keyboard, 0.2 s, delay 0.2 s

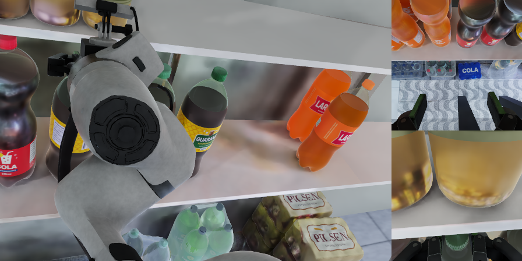R -82 373 556, -26 39 88, 96 -1 29, 32. L -306 318 255, -15 89 44, 94 -1 34, 85. Camera 718, 21 64 74, 95 -31 0

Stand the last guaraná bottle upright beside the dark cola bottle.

R> x32
